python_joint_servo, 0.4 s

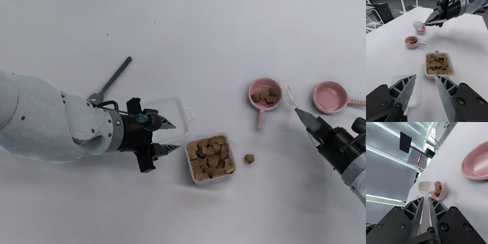R joints -91 -35 67 -77 103 26 29, 463 -272 97, 71 64 -30, 5 -47 -88, 9. L joints 156 86 -101 -105 -112 -31 -5, 382 -17 102, 23 -67 -71, -94 -33 1, 39. Camera 127 -64 978, 32 3 -95, 10 -99 0
right.servo_j([-1.590, -0.604, 1.165, -1.350, 1.792, 0.450, 0.506])
right.gripper.move(0.009)
left.servo_j([2.727, 1.504, -1.756, -1.841, -1.961, -0.548, -0.090])
left.gripper.move(0.039)

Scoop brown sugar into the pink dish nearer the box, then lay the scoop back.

right.servo_j([-1.566, -0.552, 1.067, -1.232, 1.454, 0.143, 0.780])
right.gripper.move(0.000)
left.gripper.move(0.040)
